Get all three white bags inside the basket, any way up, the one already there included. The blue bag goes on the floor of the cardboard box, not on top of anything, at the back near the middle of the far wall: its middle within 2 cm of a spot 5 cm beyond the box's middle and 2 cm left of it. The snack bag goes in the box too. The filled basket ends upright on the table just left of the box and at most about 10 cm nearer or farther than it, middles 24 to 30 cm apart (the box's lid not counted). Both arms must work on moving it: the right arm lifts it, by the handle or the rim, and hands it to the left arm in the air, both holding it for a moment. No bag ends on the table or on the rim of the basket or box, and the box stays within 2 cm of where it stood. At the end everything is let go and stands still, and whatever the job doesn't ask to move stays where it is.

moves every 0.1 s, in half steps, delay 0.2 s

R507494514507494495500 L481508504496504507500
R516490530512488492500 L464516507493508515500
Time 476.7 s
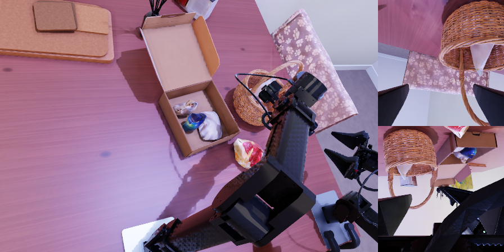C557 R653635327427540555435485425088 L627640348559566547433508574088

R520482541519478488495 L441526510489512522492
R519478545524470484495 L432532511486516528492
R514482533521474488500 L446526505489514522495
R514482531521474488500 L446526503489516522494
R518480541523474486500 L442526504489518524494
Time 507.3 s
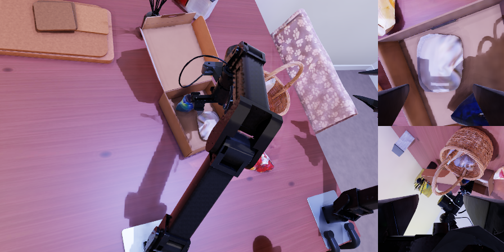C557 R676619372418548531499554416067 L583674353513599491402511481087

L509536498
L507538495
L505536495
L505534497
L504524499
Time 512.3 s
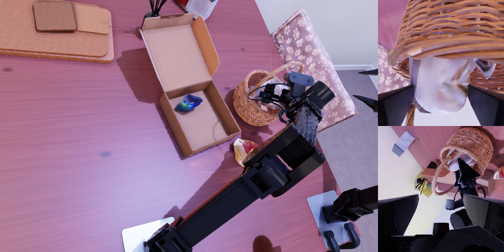C557 R676619372418548531499554416067 L636658379513562578401513507069

L500508512
L498506510
L498498510
L496492509
L496490507
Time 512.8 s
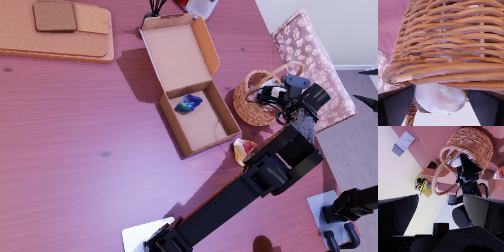C557 R676619372418548531499554416067 L636662380513562578401512507069

L496490507
L496490507
L496490507
L497492505
L499494504
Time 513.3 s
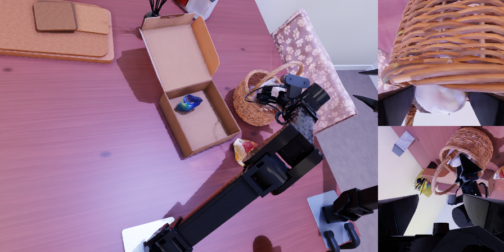C557 R676619372418548531499554416067 L636662380513561578401513507069

hold
hold
hold
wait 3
L500502500500500500514
L500502498500500500512
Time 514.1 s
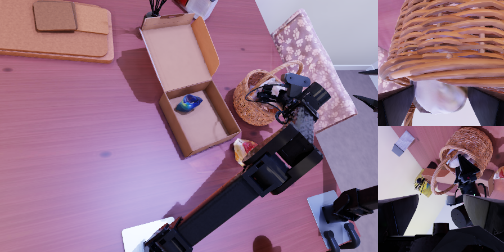C557 R676619372418548531499554416067 L636661381513560579401513506069

L500502498500500500510
hold
L501504496
L498504498
L496482481
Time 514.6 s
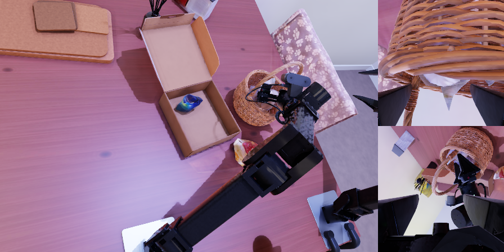C557 R676619372418548531499554416067 L636661381513560579401513506080

L493460466
L495444446497510505500
L495444436494520509500
L497472436490532518500
L500494441488536520500
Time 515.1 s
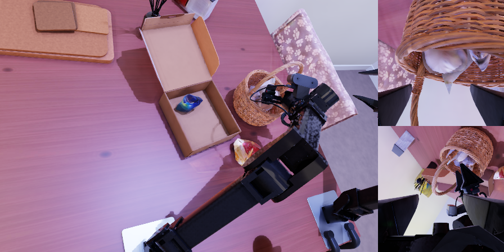C557 R676619372418548531499554416067 L635653374514561578401511510080

L501508447487538522500
L502508449489540522500
L504506452489540522500
L504506450490540520500
L504506450488540520500
